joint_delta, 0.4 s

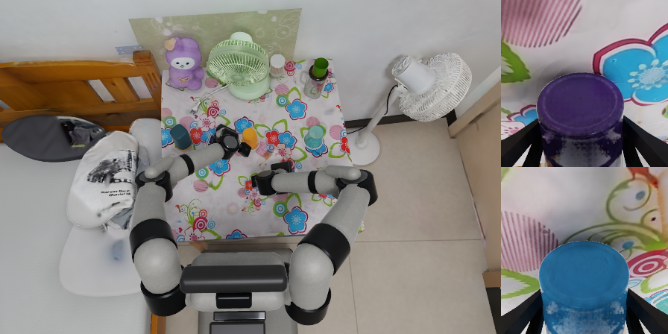R joints -61 29 -98 -100 5 73 -31, 368 -162 34, 18 -36 -91, 98 10 15, 63. L joints -52 12 -78 -68 -39 38 -73, 508 105 32, 12 36 -93, -94 34 1, 62. Camera -20 -35 1237, 34 1 -94, -1 -100 -1

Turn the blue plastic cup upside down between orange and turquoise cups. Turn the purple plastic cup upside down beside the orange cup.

R485531513458510506511498 L487519502464509518494498
